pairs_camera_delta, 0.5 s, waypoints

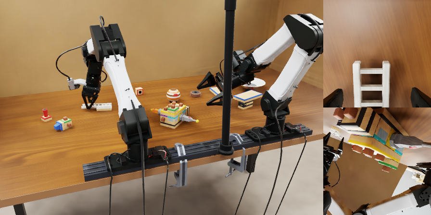R 167 -50 1110, -90 44 5, 29 67 -68, 95. L -316 -18 1256, -24 89 38, -8 -41 91, 66. Camera 517, -1 -92 -40

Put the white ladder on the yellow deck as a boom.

R: rotation rx=-0.1 ry=-0.1 rz=+0.0 grip=+1 | L: position x=-1 y=+9 z=-2 rotation rx=-1.3 ry=-0.1 rz=+0.3 grip=-1
